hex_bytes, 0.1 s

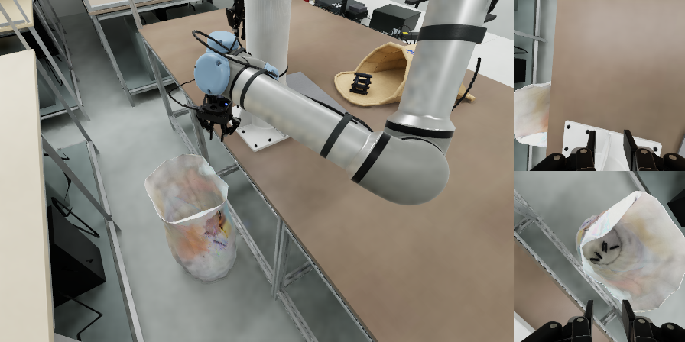R -140 566 647, -19 98 1, -97 -19 15, 33. L -71 402 1033, -20 97 -15, 76 25 60, 33. Camera 634, -1 75 66, 100 2 0

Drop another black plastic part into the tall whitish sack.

80068C72982B80D7919FD800800800800800800A0C
